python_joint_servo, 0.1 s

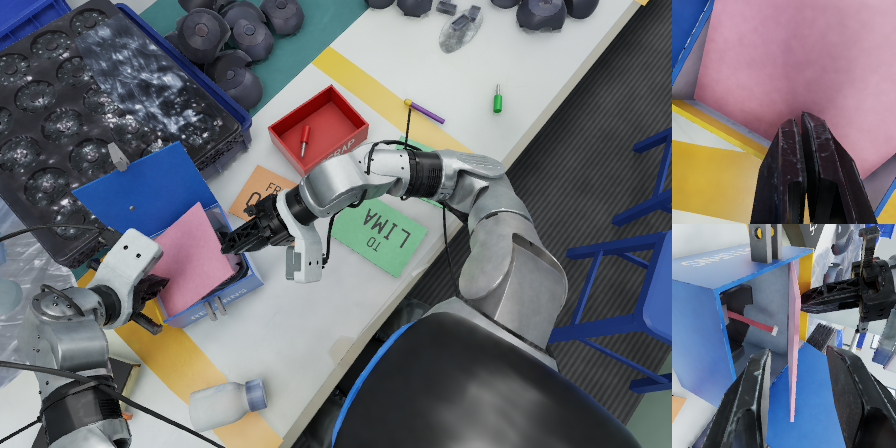R joints -30 -45 21 -18 -33 -24 44, 295 -30 136, 45 75 -48, 21 44 88, 29. L joints -92 42 -91 39 -45 19 -65, 369 67 84, 3 -47 -88, -100 -7 0, 0. Camera 102 10 690, 18 -25 -95, -82 -57 0
right.servo_j([-0.519, -0.789, 0.374, -0.316, -0.576, -0.412, 0.761])
right.gripper.move(0.029)
left.servo_j([-1.604, 0.738, -1.584, 0.683, -0.793, 0.330, -1.127])
left.gripper.move(0.000)

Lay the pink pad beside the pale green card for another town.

right.servo_j([-0.540, -0.760, 0.400, -0.292, -0.604, -0.405, 0.757])
right.gripper.move(0.030)
